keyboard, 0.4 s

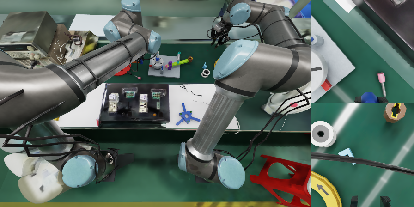R 417 600 689, 0 100 0, -58 0 82, 30. L -94 586 542, 1 100 0, -72 1 -70, 23. Camera 753, 0 93 38, 100 0 0

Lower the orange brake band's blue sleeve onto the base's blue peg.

R> x1 L> d88 f8 w4 q4 x23
